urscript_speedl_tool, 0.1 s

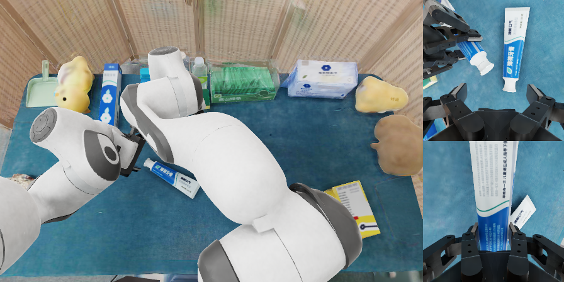R -92 784 270, 5 90 -43, 29 -42 -86, 39. L -194 733 235, 32 94 13, -41 27 -87, 85. Camera 866, 1 94 35, 100 -1 0

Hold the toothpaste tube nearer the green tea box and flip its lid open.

speedl(in_tool([-0.014, 0.060, -0.013, -0.44, -0.15, 0.38]), a=5) # right
rq_move(254) # right
speedl(in_tool([-0.003, 0.006, 0.039, 0.00, 0.00, 0.00]), a=5) # left
rq_move(0) # left
